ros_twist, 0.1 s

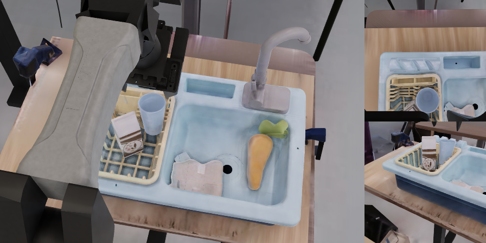R 419 -2 173, 42 0 -91, -1 -100 0, 69. Camera 8 -143 786, 51 10 -85, 19 -98 0

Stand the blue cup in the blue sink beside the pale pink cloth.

twist: {linear: {x: 0.000, y: -0.002, z: 0.004}, angular: {x: 0.01, y: -0.03, z: 0.00}}
gripper: {position: 0.069}
